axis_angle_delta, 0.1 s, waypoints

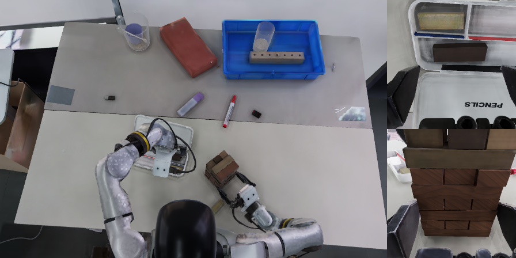R 227 -115 35, 75 64 -15, 65 -76 -2, 70. L 307 74 63, 9 -2 -100, 19 98 0, 80. Camera -16 -16 1086, 37 1 -93, 1 -100 0

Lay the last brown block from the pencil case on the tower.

right position: 0.0 0.0 0.1; rotation: -0.55 0.16 0.82 0.6; gripper: 5.7
left position: 1.0 0.0 -3.0; rotation: 0.07 0.00 1.00 0.6; gripper: 7.5
